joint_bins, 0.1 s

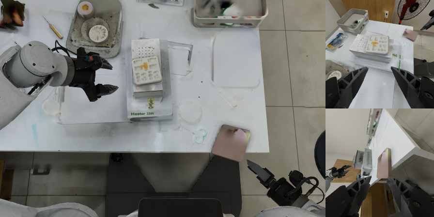R joints -116 8 25 -117 135 -28 57, 177 -244 51, 71 62 -33, -10 -38 -92, 44. L joints 146 18 -137 -108 -60 26 -45, 410 176 193, 20 -58 -79, -96 -29 -2, 57. Camera 93 26 1042, 26 0 -97, 1 -100 0

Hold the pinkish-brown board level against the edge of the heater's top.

128 125 128 131 128 130 130 140 129 130 128 129 127 128 128 179
